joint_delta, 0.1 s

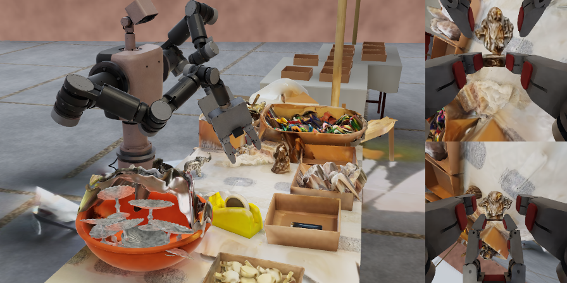R joints -31 114 -151 66 44 -80 -55, 447 90 129, 15 50 -85, -77 -49 -42, 100. L joints 140 -99 -123 -93 83 -27 146, 415 150 121, 54 -9 -83, -76 -46 -45, 46. Camera 951 -1677 846, -32 88 -34, 94 34 0

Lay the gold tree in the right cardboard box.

R498506499485499509489459 L498498501499502501494499
